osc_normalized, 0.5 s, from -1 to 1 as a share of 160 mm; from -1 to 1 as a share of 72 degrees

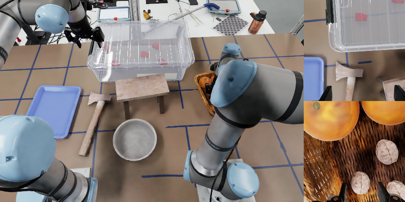R 462 -425 53, -17 3 -99, -11 -99 -1, 49. L 564 195 368, 15 -3 -99, -9 -100 2, 88. Camera -82 -43 935, 52 -3 -85, -6 -100 -1

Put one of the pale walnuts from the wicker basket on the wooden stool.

[-0.010, 0.003, -0.046, 0.001, -0.006, -0.001, 0.82, 0.000, 0.000, 0.000, 0.000, 0.000, 0.000, -1.00]
